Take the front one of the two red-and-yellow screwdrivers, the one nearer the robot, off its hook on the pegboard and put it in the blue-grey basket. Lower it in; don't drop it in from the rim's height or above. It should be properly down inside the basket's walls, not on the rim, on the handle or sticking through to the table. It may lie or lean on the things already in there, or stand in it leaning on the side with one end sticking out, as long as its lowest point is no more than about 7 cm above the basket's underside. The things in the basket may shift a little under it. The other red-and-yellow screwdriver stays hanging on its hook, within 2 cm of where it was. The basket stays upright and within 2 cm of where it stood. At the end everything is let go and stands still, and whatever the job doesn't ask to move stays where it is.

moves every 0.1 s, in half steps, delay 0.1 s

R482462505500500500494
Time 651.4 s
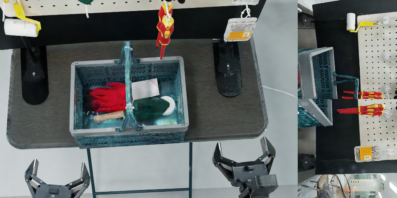C569 R557755326487504599599503513107e571714197 L449751311506504600600506494107e447713180

R465426508500500500494
R445400512504500500487e529490484
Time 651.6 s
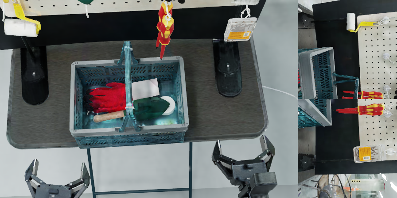C569 R555751327487505599599503513104e572714195 L449751311506504600600506494107e447713180

R439404516502500500490e536494498
R422410525502496498486
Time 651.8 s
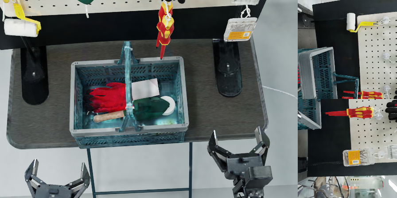C569 R550741328489505599599503511097e574713194 L449751311506504600600506494107e447713180

R417412535504500500490
R423430537504502502486e499512548
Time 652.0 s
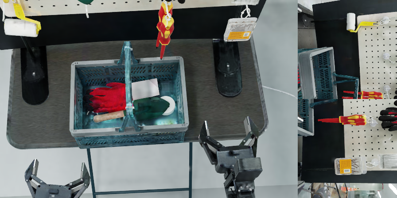C569 R541732331489505599599501511086e574714197 L449751311506504600600506494107e447713180

R431448537506502502490e510510559
R435460536504498496494
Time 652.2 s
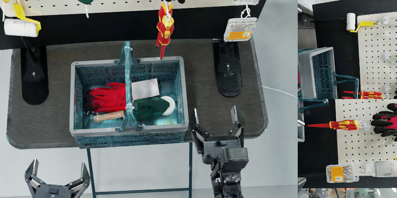C569 R536727334490504599600503510080e573715200 L449751311506504600600506494107e447713180

R456474523
R460474527504500500492
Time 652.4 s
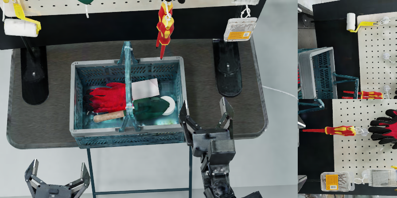C569 R531724337490503599599501510077e573716205 L449751311506504600600506494107e447713180

R451478537504504500492e502504566
R437474546504502500494e500502582
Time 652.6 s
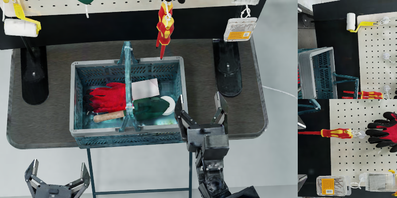C569 R528723340491502600600502509073e572716209 L449751311506504600600506494107e447713180

R456478531
R464480536502500498494
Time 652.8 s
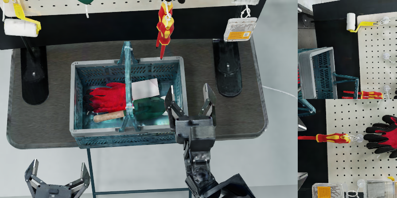C569 R522720344492501600600501508069e572716215 L449751311506504600600506494107e447713180

R461486547500502500494e489496569
R454478553502502500495e492492582
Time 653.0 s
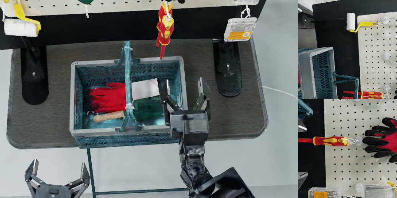C569 R519720347492502600600501508066e571716220 L449751311506504600600506494107e447713180

R467478542
R477488537
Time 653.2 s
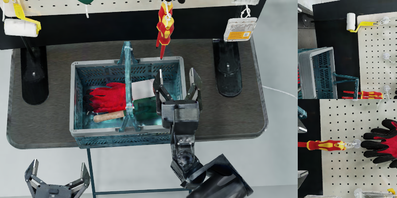C569 R515718352493501600600501507063e570716227 L449751311506504600600506494107e447713180

R486496535e507488551
R488496533e514484553
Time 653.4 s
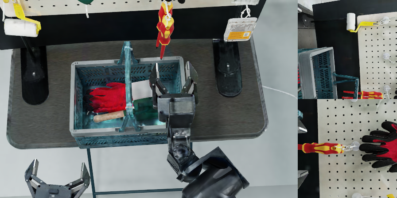C569 R513718355493501600600501507063e569715231 L449751311506504600600506494107e447713180

R492490528
R493492522
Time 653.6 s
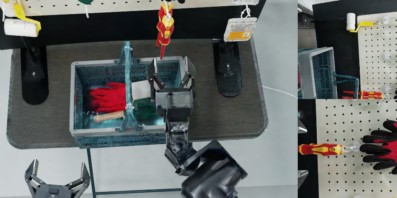C569 R513717358493501600600501507063e570714236 L449751311506504600600506494107e447713180

R493496518
R493498516e514486535
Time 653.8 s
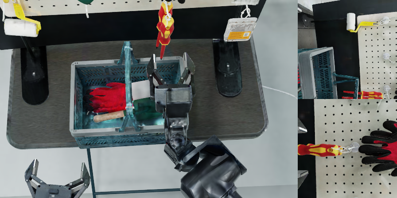C569 R512717360493501600600500507063e570713238 L449751311506504600600506494107e447713180

R495498516e520484537
R495494518
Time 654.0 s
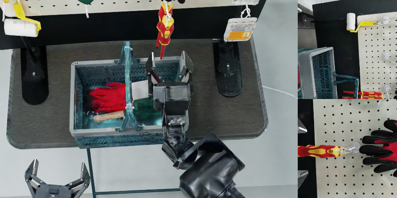C569 R511717361493501600600501507063e570712240 L449751311506504600600506494107e447713180

R495494514
R496498506
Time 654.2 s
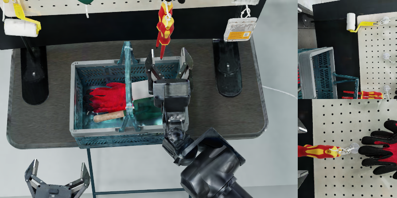C569 R511716363493501600600500507063e571711243 L449751311506504600600506494107e447713180

Re507494513
Re507494511
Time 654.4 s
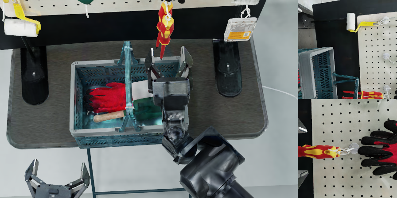C569 R511716363493501600600501507063e571711243 L449751311506504600600506494107e447713180

hold
hold
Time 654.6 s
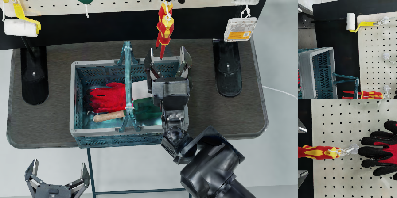C569 R511716363493500600600500507063e572710244 L449751311506504600600506494107e447713180

hold
hold
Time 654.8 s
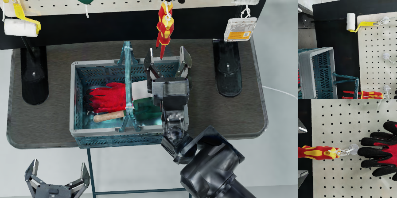C569 R511716363493500600600500507063e572710244 L449751311506504600600506494107e447713180

hold
hold
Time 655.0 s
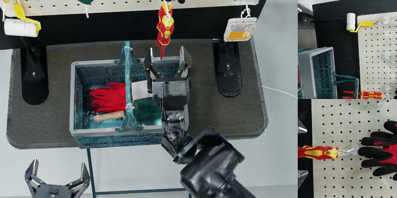C569 R511716363493501600600500507063e572710244 L449751311506504600600506494107e447713180

R501500518502500502495
R500498536502500504495
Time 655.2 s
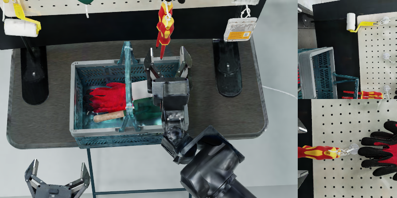C569 R511716364493500600600500507062e572710245 L449751311506504600600506494107e447713180

R499496544500502506490
R499492540500502506492e493480540
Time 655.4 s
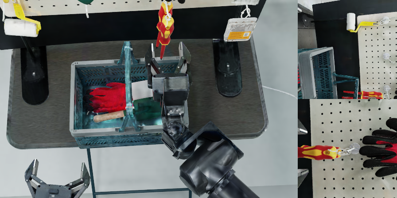C569 R511717367493500600600502507058e570709247 L449751311506504600600506494107e447713180

R500494532500500504495e501480538
R500492524
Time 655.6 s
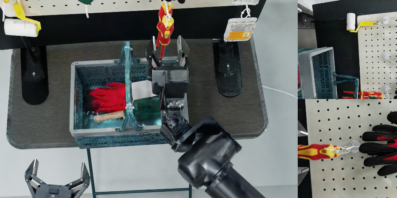C569 R511717371494501600600505506052e569708250 L449751311506504600600506494107e447713180

R499494518502500500495
R497498516502500502495
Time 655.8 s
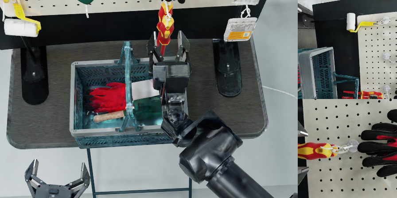C569 R511716373493500600600504507050e569706253 L449751311506504600600506494107e447713180

R497498516e501486522
R499498516e504484526
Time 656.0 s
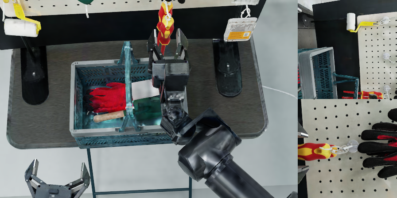C569 R511716375494500600600506506047e569705254 L449751311506504600600506494107e447713180

R499494518500500500500
R499496514
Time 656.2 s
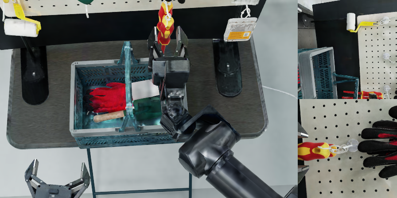C569 R511716376494500600600506506047e569704256 L449751311506504600600506494107e447713180

R497496508500500502468
R498498504500500502468
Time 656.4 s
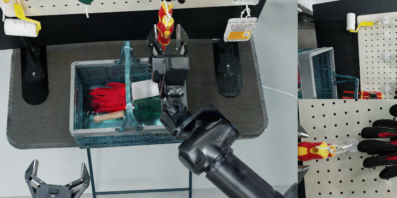C569 R511716377494500600600506506042e568704257 L449751311506504600600506494107e447713180

R498498502500500500478
R500498500500500500485
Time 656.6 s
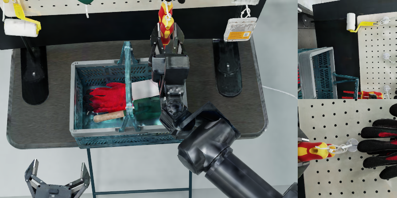C569 R511716377494500600600506506032e568704257 L449751311506504600600506494107e447713180

R500498500500500500485
R500498500500500500485
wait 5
R500494500
